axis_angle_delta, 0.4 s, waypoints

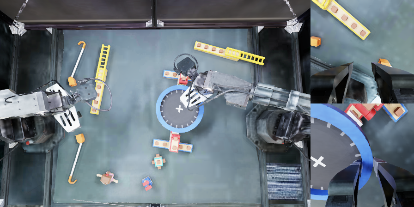R 113 -152 112, 1 -1 -100, 58 -81 1, 15. L 54 276 151, 1 0 -100, -87 -50 -1, 29. Camera 0 -7 853, 11 1 -99, 0 -100 -1

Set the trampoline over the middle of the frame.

right position: 0.2 0.0 -1.3; rotation: -0.03 0.02 1.00 0.9; gripper: 0.0
left position: 0.0 0.0 0.0; rotation: -0.50 0.76 0.41 0.1; gripper: 3.0
